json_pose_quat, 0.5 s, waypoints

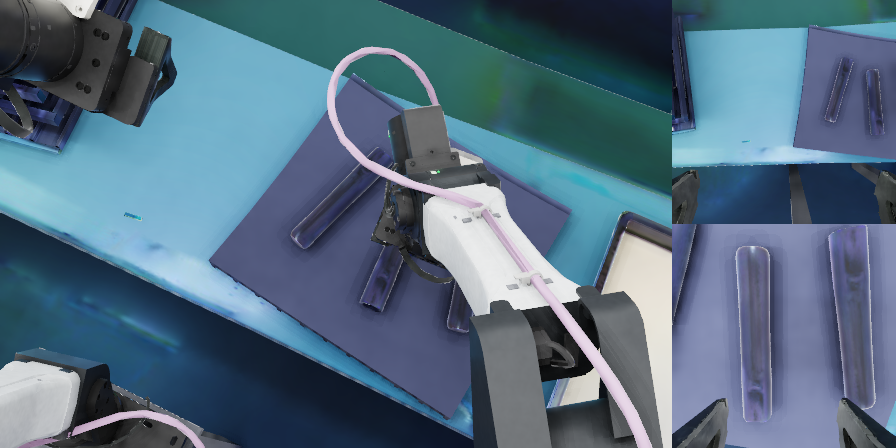R 349 -9 162, 21 2 -98, 4 -100 -1, 56. L 274 271 475, 49 -2 -87, -3 -100 0, 90. Camera 65 -25 959, 30 14 -94, 43 -90 0
{"right": {"position": [0.349, -0.009, 0.162], "rotation": [0.007, -0.994, -0.021, -0.104], "gripper": 0.056}, "left": {"position": [0.274, 0.271, 0.475], "rotation": [0.005, 0.967, -0.012, 0.255], "gripper": 0.090}}

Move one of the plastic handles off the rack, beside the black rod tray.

{"right": {"position": [0.360, 0.020, 0.134], "rotation": [0.003, -0.995, -0.021, -0.097]}}
